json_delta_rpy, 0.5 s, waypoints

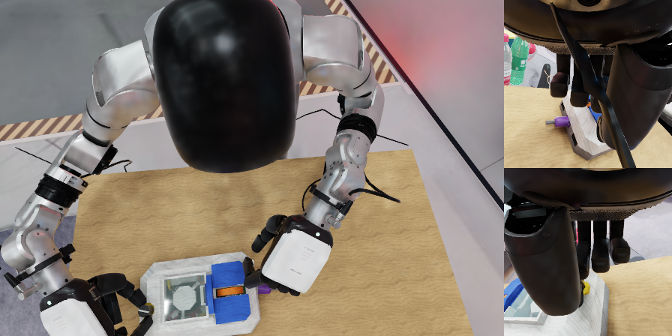R 289 -209 260, -12 57 -82, 97 25 4, 18, tips 4 95 210, -9 160 199, -14 78 131, -32 80 122, -51 87 115. L 218 6 292, -39 -64 -66, -83 56 -5, 13, tips -58 -101 196, -69 -158 185, -50 -79 119, -66 -79 108, -83 -84 96. Camera 295 -6 895, -39 5 -92, 13 99 0

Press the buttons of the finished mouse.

{"right": {"position": {"x": 7.7, "y": 2.4, "z": 0.0}, "rotation": {"roll": -0.2, "pitch": -0.5, "yaw": -0.1}, "grip": 0.00, "thumb": {"thumb_x": 0.0, "thumb_y": -0.2, "thumb_z": 0.0}, "index": {"index_x": 0.0, "index_y": 0.2, "index_z": 0.0}, "middle": {"middle_x": 0.0, "middle_y": 0.0, "middle_z": -0.1}, "ring": {"ring_x": 0.1, "ring_y": -0.1, "ring_z": -0.3}}, "left": {"position": {"x": 5.8, "y": -0.8, "z": 4.8}, "rotation": {"roll": -0.3, "pitch": -0.7, "yaw": -0.2}, "grip": 0.09, "thumb": {"thumb_x": 0.0, "thumb_y": 0.1, "thumb_z": 0.0}, "index": {"index_x": 0.0, "index_y": -0.1, "index_z": 0.0}, "ring": {"ring_x": 0.1, "ring_y": 0.0, "ring_z": -0.1}, "little": {"little_x": 0.1, "little_y": 0.0, "little_z": -0.1}}}
